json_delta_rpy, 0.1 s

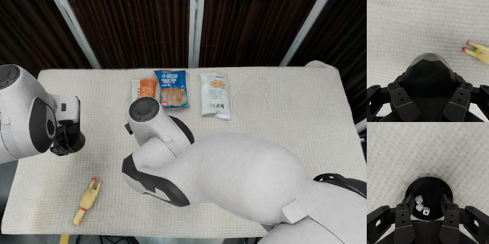R 461 138 35, -1 -1 -100, 68 -73 0, 43. L 449 395 138, -1 0 -100, -97 -26 1, 68. Camera 216 33 883, 40 3 -92, 11 -99 1

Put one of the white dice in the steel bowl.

{"right": {"position": {"x": 0.7, "y": 0.3, "z": 0.1}, "rotation": {"roll": 0.0, "pitch": -0.1, "yaw": 2.8}}, "left": {"grip": 0.62}}
